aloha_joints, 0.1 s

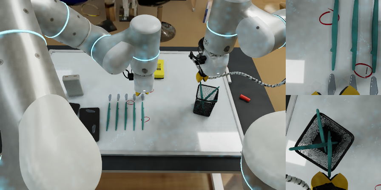R joints -108 73 -11 109 -79 20 -72, 719 -229 130, 0 0 -100, -25 97 0, 6. L joints 136 34 9 99 65 49 39, 741 7 25, 0 0 -100, 3 100 0, 22. Camera 61 34 836, 64 -3 -77, -3 -100 1
[2.381, 0.591, 0.158, 1.733, 1.136, 0.859, 0.685, 0.17, -1.877, 1.267, -0.186, 1.908, -1.375, 0.348, -1.258, 0.05]

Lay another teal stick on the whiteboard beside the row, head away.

[2.380, 0.655, 0.123, 1.777, 1.136, 0.816, 0.681, 0.17, -1.884, 1.267, -0.171, 1.905, -1.364, 0.339, -1.261, 0.00]
